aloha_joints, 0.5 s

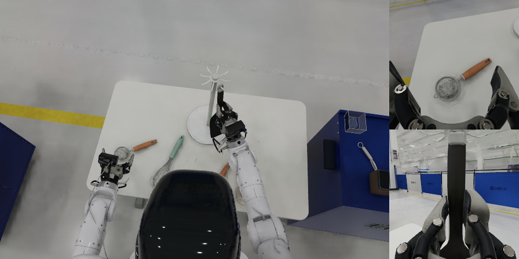R joints -44 -89 71 -43 -84 -17 -48, 633 -76 303, 75 42 51, 49 -87 1, 21. L joints 98 -66 -91 -104 76 0 -1, 459 324 170, 98 -9 -18, -11 -98 -14, 115. Camera 78 -8 1292, 41 3 -91, 7 -100 0
[1.714, -1.155, -1.590, -1.820, 1.320, -0.008, -0.023, 1.00, -0.771, -1.549, 1.243, -0.759, -1.467, -0.289, -0.839, 0.18]

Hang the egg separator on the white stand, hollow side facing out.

[1.714, -1.155, -1.590, -1.820, 1.320, -0.008, -0.023, 1.00, -0.698, -1.574, 1.226, -0.605, -1.488, -0.292, -0.960, 0.34]
